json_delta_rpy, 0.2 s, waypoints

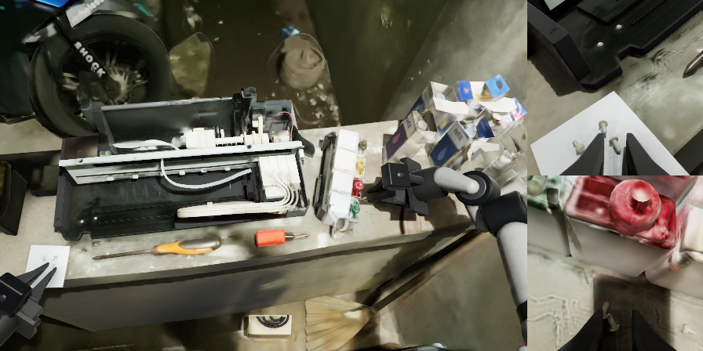R 520 -255 14, 14 66 -74, 99 -3 16, 16. L 399 344 17, 83 -41 -39, -53 -79 -30, 12. Camera 212 35 713, 46 -9 -88, -7 -100 7

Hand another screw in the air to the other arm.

{"right": {"position": {"x": 0.0, "y": 0.2, "z": -0.9}, "rotation": {"roll": 0.1, "pitch": 0.3, "yaw": -0.2}, "grip": 0.00}, "left": {"position": {"x": 0.1, "y": 0.0, "z": 0.1}, "rotation": {"roll": 0.2, "pitch": 0.1, "yaw": -0.1}}}
